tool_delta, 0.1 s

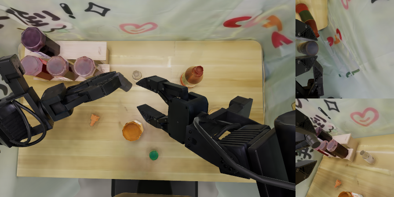R -30 459 38, -66 66 36, -2 46 -89, 55. L -99 463 76, 92 13 38, 31 -83 -47, 32. Camera 785, -4 100 7, 100 4 0

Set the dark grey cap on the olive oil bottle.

R517495465491510462501 L507524525500482539468
